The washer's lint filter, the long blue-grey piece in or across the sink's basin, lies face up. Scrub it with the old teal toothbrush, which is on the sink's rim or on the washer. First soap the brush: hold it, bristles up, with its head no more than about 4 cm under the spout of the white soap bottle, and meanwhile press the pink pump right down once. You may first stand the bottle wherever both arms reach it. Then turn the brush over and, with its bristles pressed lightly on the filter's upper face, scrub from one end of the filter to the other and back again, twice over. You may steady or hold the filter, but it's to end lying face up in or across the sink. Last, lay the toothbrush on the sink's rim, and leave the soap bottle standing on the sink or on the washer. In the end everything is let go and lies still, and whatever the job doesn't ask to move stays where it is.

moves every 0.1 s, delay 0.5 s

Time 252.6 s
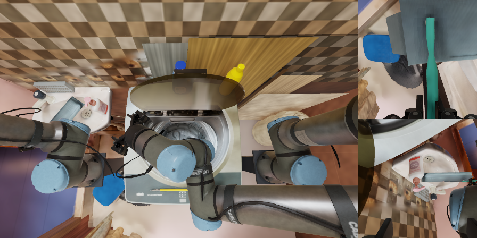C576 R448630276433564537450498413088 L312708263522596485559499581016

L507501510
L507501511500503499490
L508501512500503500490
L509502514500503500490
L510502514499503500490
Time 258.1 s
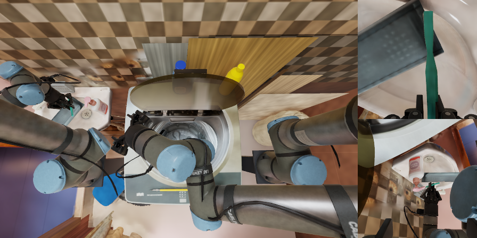C576 R448630276433564537450498413088 L344700318506599491586500551016

hold
L501502501500499500490
L502506505502495499490
L503512510505488499490
L505517515508482499490
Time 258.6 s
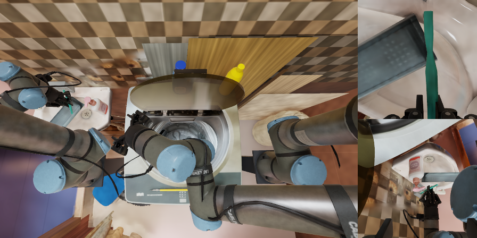C576 R448629276433564537450498413088 L344697319503600495586500551016

L507520519510477498490
L508520521512474496490
L510520522513471495490
L511518522513470494490
L513516521512471492490
L512512519512472491490
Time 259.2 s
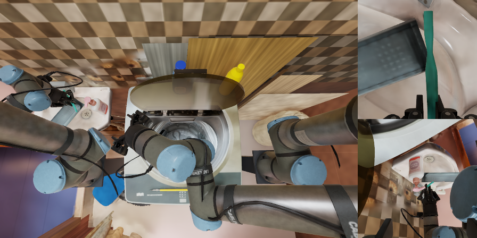C576 R448629276433564537450498413088 L346703324504600505574494567016

L513509517511474490490
L512506515510477491490
L511504512508481492490
L509502508506486493490
L506500504504491495490
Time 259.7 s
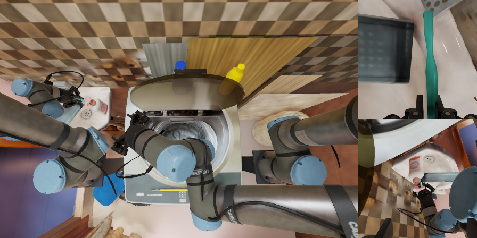C576 R448629276433564537450498413088 L351710334507596525539474588016

L502500502502497498490
hold
hold
hold
hold
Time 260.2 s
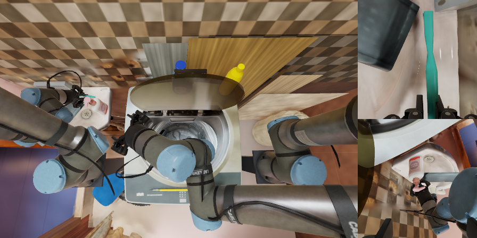C576 R448629276433564537450498413088 L356712340509591540506459591016

L505509505497503502490
L516527514493510508490
L522534518491513510490
L515522512494509507490
L504506504498503502490
hold
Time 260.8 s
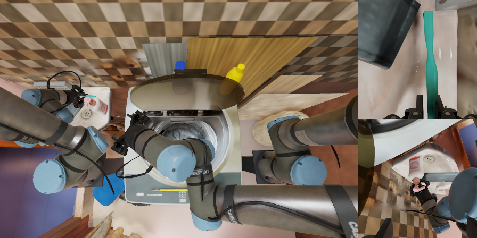C576 R448629276433564537450498413088 L356713340509591541505458591016

hold
hold
L500500500500500500515
L500500500500500500515
L500500500500500500515
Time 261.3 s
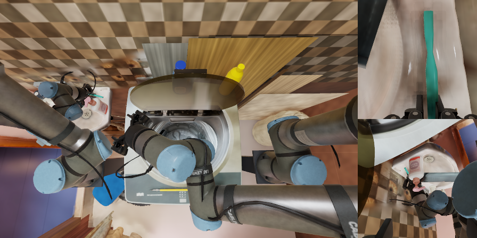C576 R448629276433564537450498413088 L361722345505594533520467592016

L500500500500500500507
hold
hold
hold
hold
